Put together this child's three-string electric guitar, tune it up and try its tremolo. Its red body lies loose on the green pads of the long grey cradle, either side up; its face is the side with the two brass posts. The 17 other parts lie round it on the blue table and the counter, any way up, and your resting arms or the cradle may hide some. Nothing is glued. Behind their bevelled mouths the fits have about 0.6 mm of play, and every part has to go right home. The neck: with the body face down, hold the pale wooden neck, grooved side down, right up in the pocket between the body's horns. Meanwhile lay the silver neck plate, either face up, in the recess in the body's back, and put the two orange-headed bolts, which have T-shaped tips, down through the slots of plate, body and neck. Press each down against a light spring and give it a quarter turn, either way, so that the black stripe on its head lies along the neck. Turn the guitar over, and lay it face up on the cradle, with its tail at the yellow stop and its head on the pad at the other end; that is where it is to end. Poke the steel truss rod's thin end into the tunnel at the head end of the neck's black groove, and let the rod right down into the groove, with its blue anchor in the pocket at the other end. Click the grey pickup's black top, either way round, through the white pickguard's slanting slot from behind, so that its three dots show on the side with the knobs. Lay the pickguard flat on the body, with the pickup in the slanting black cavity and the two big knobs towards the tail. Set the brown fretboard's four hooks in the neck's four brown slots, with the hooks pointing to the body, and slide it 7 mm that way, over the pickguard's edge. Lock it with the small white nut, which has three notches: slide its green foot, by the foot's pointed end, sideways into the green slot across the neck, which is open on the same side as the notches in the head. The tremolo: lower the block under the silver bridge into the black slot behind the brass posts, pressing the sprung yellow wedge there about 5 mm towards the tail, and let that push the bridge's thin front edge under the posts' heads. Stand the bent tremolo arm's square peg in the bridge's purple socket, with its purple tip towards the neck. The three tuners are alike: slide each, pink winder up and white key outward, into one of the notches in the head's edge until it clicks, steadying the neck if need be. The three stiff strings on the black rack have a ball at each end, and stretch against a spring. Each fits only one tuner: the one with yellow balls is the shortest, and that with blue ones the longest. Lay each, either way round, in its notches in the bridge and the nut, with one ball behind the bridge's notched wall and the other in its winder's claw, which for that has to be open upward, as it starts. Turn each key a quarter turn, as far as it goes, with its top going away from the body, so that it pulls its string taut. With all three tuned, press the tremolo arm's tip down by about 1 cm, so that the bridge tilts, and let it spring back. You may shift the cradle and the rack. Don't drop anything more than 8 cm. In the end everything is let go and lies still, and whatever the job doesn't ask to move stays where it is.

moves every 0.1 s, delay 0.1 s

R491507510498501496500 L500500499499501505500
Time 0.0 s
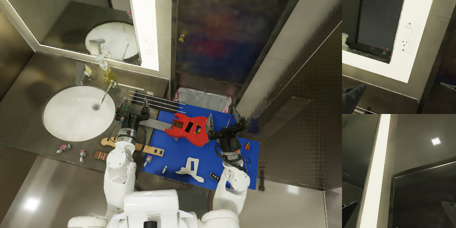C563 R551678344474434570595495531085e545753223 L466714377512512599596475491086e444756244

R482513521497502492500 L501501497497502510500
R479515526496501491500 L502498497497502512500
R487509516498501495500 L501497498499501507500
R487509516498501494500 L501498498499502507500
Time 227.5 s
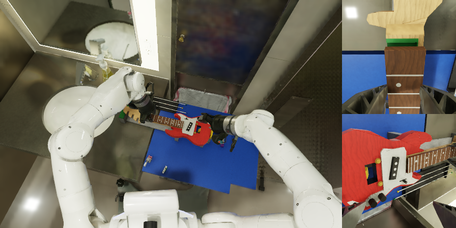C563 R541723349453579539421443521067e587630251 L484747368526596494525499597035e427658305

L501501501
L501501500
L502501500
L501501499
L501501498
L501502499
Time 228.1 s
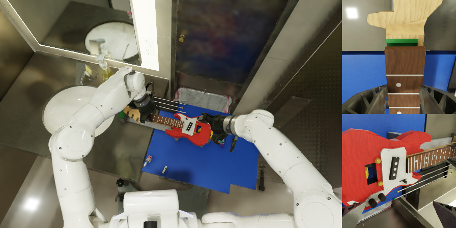C563 R541723349453579539421443521067e587630251 L484747368526596494525500597035e427658305

L500504500
L500504500
L501504500e504498500
Le504497499
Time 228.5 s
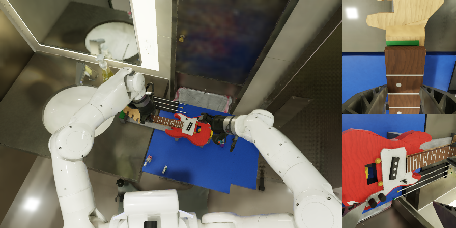C563 R541723349453579539421443521067e587630251 L484748368526596494525500597035e427658305

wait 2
L499501501
L500503501
L500502501
L500502501
L500502500
L499502500
L499502500
L500502500
L500502500
L499502500
L499502500
L500502500
L500502500
L499502500
L499502500
L501502500
L503502499
L504502499
L505502498
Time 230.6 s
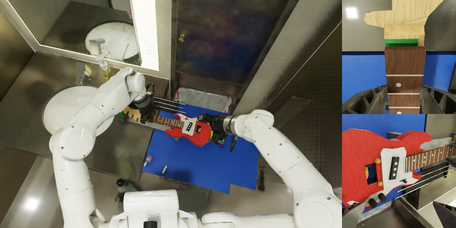C563 R541723349453579539421443521067e587630251 L484748368526596494525500597035e428657305

L507502498
L508503498
L507503498
L506502498
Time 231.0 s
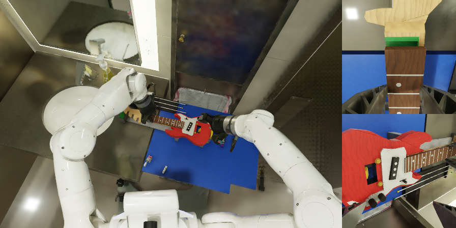C563 R541723349453579539421443521067e587630251 L485748368525597494524500597035e429657305

L506503498
L506503498
L506502498
L506502498
L506503498
L506503498
L506502498
L506502498
L506503498
L506503498
L506502498
L507501497
L508500496
L507501496
L505501497
L505501497
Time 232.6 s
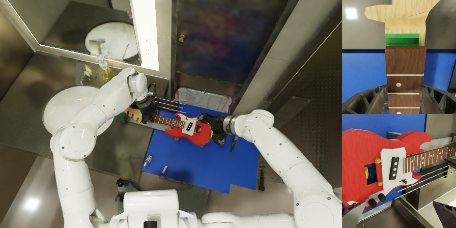C563 R541723349453579539421443521067e587630251 L486748368525597495524499597035e429657305

L505501497
L505501497
L505501497
L505501497
L505501497
L505501497
L505501497
L505501497
L505501497
L505501497
L503500498
L501500500
L501500500499500498514
L501500499500500499511
L501500499500500499509
hold
